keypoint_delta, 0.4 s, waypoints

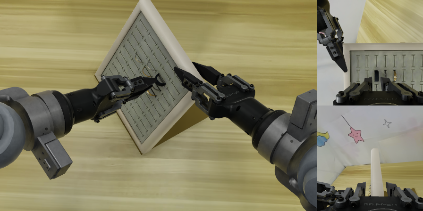R 48 795 315, -64 36 68, 75 50 43, 37. L -16 833 301, 75 50 43, -43 87 -26, 16. Camera 1000, 0 95 30, 100 0 0

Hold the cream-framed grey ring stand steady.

R501502501527521515471483483 L500501500499500501499500501
